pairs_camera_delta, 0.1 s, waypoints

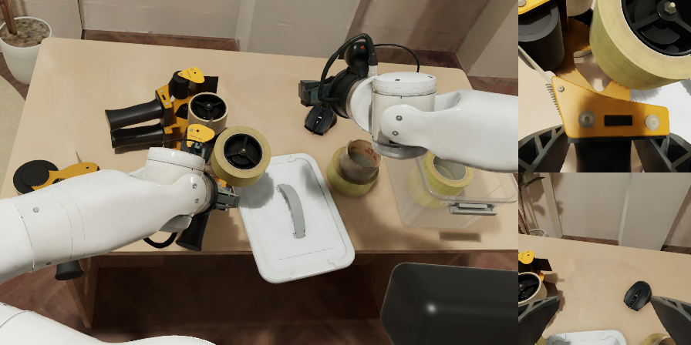R 122 -156 821, -24 -32 92, 97 -12 21, 85. L -101 45 864, 8 9 99, 97 20 -10, 46. Camera 853, 17 -56 -81

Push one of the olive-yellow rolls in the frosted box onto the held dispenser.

R: position x=+0 y=+0 z=+0 rotation rx=-0.3 ry=+0.2 rz=+0.2 grip=+1 | L: position x=-26 y=+42 z=+2 rotation rx=-4.3 ry=-3.4 rz=-9.9 grip=-45
